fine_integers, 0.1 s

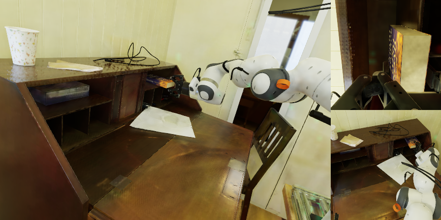R 784 -563 137, 99 -11 -3, -3 0 -100, 54. Camera 349 596 410, 31 -89 -34, -90 -39 19
78415,-56281,13653,-11706,13156,-12785,5384

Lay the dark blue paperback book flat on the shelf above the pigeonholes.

75139,-55836,13777,-11689,13167,-12773,5388
